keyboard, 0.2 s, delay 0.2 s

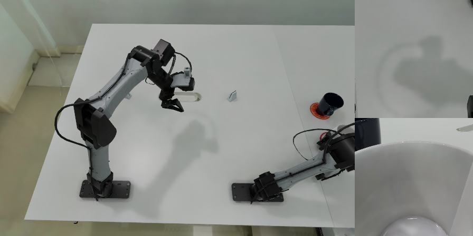R 712 854 384, 56 20 81, 82 2 -57, 80. L 18 656 462, 62 77 -14, -19 -2 -98, 98. Camera 899, 0 87 50, 100 0 0

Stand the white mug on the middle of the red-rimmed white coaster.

R> f1 x4
